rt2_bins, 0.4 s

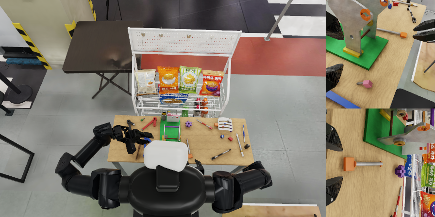R 245 -184 30, 85 10 -51, 11 -99 0, 48. L 367 94 109, 12 -71 -70, -32 64 -70, 50. Camera -112 20 1347, 50 -1 -86, 0 -100 1

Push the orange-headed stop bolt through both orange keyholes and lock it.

0 128 128 128 128 128 128 127 131 137 134 113 170 163 72
